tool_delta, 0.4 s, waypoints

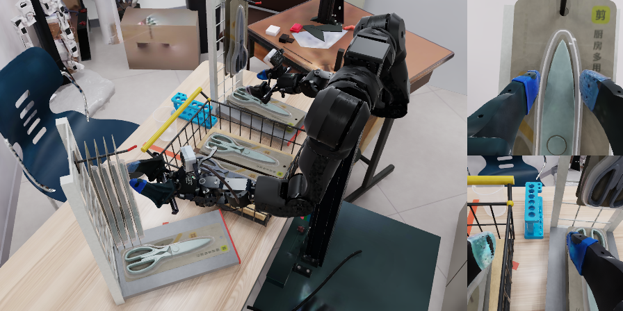R 60 737 1009, -80 34 50, 51 -5 86, 62. L -203 622 545, -72 -62 -31, -35 -6 94, 35. Camera 965, 0 72 69, 100 0 0

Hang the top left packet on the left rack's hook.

R434407452507443497500 L500499500500500500478
